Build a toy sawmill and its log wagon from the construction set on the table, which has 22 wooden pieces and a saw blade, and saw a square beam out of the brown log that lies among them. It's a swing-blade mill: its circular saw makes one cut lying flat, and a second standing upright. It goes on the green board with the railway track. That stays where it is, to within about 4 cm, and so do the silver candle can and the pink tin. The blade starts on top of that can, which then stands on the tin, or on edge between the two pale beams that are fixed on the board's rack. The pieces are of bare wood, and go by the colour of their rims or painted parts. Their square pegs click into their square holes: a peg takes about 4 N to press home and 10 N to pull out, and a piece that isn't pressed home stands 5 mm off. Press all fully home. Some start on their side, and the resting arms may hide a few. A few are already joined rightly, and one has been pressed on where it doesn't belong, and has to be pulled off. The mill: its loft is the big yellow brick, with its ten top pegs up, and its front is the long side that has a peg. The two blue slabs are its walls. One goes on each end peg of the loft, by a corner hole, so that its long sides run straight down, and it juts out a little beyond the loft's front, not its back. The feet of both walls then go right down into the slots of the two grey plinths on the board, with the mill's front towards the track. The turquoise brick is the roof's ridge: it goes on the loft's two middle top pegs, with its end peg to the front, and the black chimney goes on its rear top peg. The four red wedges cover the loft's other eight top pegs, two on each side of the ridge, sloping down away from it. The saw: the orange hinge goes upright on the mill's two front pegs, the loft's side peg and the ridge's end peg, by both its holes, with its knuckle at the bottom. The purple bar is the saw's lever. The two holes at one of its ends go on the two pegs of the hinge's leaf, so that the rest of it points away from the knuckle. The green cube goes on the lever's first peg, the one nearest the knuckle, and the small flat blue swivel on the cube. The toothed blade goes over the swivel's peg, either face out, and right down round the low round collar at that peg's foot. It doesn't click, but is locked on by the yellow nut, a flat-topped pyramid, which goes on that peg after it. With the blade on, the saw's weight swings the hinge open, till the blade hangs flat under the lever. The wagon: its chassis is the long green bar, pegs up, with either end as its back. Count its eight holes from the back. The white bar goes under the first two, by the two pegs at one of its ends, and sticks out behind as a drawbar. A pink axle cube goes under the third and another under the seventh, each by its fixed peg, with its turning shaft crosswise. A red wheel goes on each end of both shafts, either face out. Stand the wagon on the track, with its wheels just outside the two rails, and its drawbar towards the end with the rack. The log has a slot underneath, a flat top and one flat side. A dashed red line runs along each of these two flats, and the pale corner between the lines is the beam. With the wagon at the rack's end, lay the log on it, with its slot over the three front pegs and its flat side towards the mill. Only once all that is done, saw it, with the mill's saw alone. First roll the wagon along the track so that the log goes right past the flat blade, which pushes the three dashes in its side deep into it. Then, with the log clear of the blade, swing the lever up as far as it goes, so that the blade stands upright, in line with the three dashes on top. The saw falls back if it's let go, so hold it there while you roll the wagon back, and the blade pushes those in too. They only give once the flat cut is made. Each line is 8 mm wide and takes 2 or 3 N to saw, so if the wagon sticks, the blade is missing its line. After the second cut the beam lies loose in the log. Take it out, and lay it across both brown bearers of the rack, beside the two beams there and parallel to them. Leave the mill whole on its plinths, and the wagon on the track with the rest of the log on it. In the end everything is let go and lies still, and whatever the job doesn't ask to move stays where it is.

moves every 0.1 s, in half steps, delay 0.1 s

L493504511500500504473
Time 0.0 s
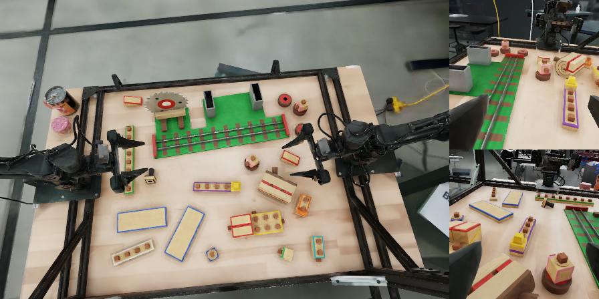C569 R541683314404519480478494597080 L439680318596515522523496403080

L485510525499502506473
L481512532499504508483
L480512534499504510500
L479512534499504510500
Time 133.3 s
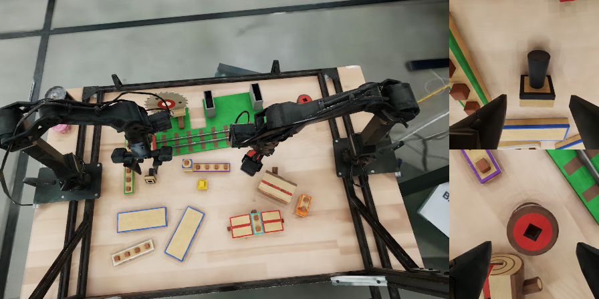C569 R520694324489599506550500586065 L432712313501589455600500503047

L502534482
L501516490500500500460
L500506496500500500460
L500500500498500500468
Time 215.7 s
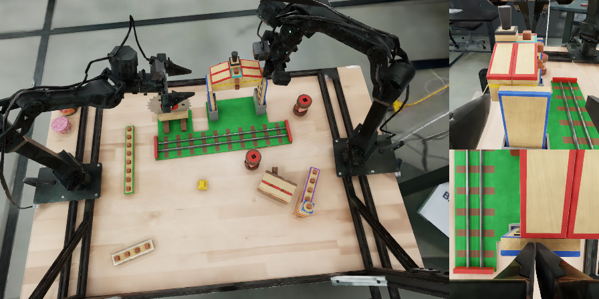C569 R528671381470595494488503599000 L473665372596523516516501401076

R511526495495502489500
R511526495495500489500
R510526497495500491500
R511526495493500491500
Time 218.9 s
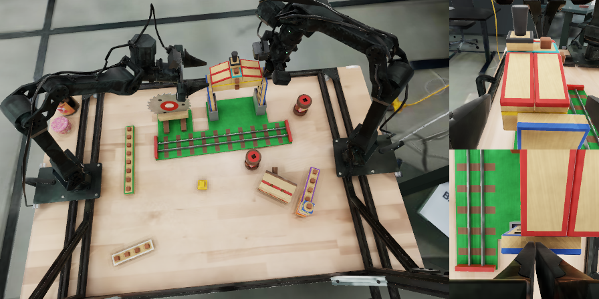C569 R528671381472596494489503599000 L484667380597524511512498401076

R523536494493502487500
R523536494495502489500
R522536496495500489500
R525536494493500487500
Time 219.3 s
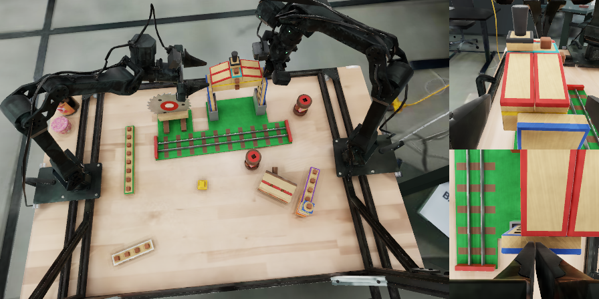C569 R528671381472596494489503599000 L484667380597524511512498401076

R523536494495502487500
R522536496495502489500
R523538494493502487500
R500500500500500500500
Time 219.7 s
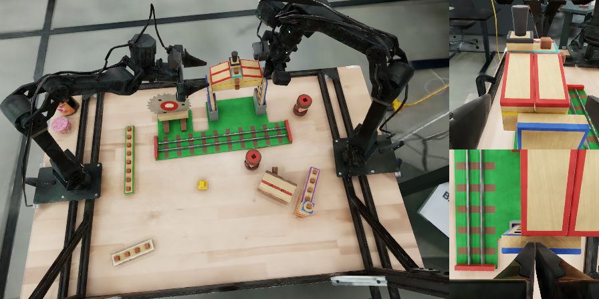C569 R528671381472596494488503599000 L484667380597524511512498401076

R500500500
R498504500
R500512500497502494500
R502514500497502494500
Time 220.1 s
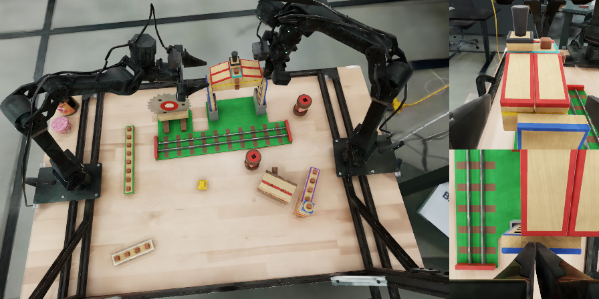C569 R528671381474596493489504599000 L484667380597524511512498401076

R504516498497500494500
R504516498497500494500
R504506498496500498500 L524508504
R504496500498500500500 L543512508
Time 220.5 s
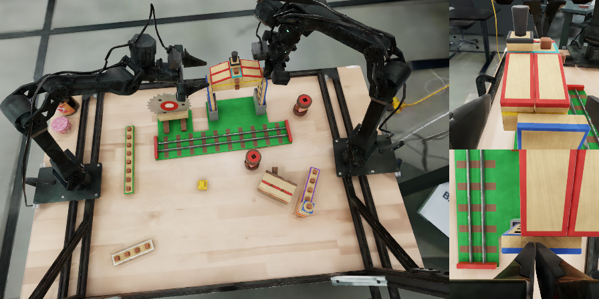C569 R528671381475596493489504599000 L485667381597524511512498401076

R504498500 L542508506
R504494502500500500500 L534506503
R502490502500500504500 L530504505
R500488502 L528504503
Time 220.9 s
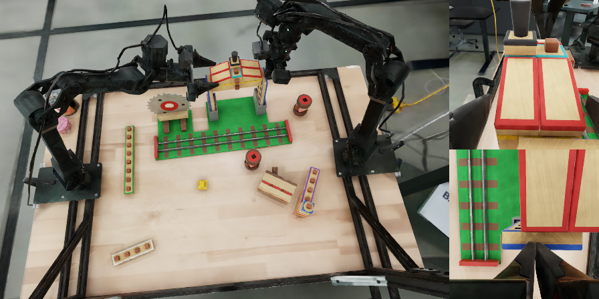C569 R529671381476597492489506599000 L492669382597524511512498401076

R500486502 L524502502
R500492500502500502500 L514502501
L510500501
L510502501
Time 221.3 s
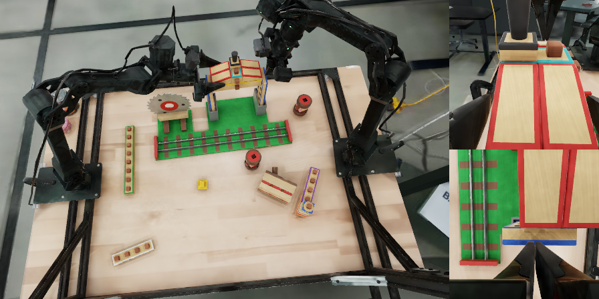C569 R530669382474596492489505599000 L496670382596524511512498401076

L512502501
L512502501
L512502501
L510502501
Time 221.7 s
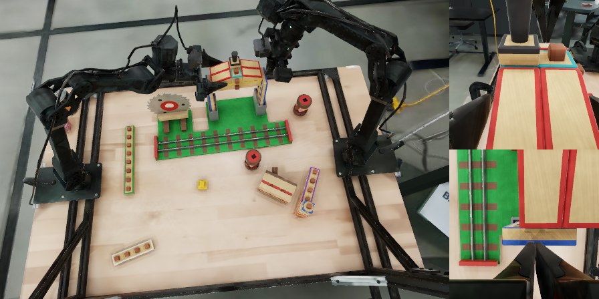C569 R530669382474596492489505599000 L498670383597524511511498401076

L508504501
L504504500500500502460
L502504500500500502460
L500504498500500500460
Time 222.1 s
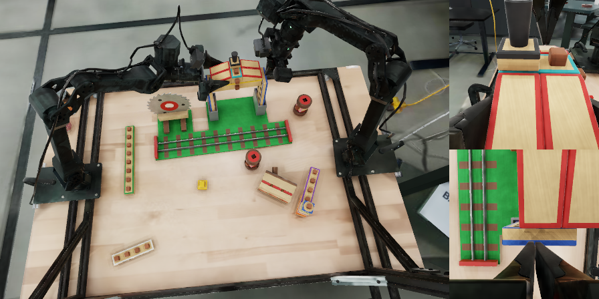C569 R530669382474596492489505599000 L500670383597524511511498401063

L500504500500500500460
L500506500500500502460
L500504500500500502460
hold
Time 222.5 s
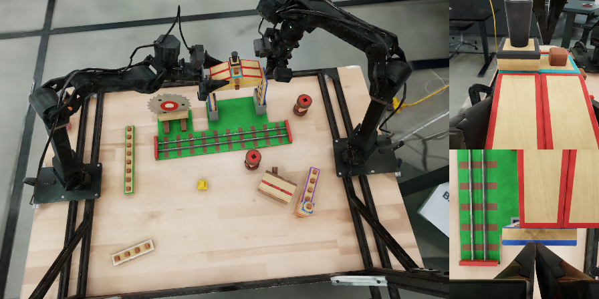C569 R530669382474596492489505599000 L500670383597524511511498401063

hold
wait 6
R500492500500498502500 L502494500
R500484500 L502490500502500498490
R498478502502498504500 L504488498
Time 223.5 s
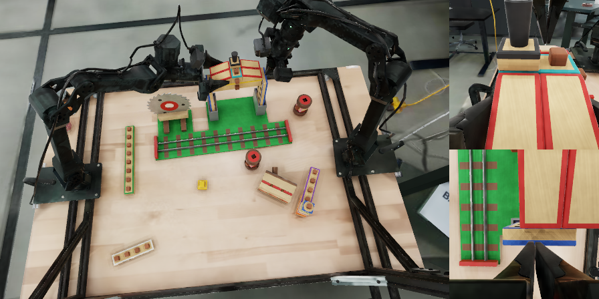C569 R529668382473596492489505599000 L500670383597524511511498401063

R498478500504498504500 L506486499504500498490
R500488500 L506482499
R500496500 L506480499
L506480499
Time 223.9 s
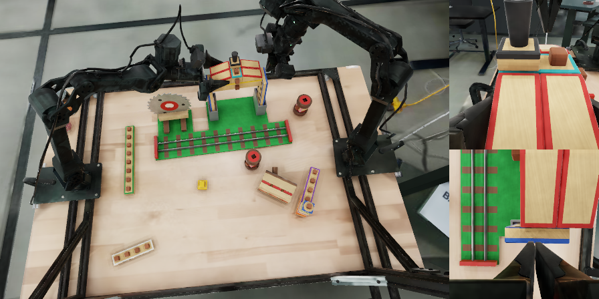C569 R529665382471595493488503599000 L500670383596525511512499401063

L506482499
L506482499
L506482499
L504482500504500496490
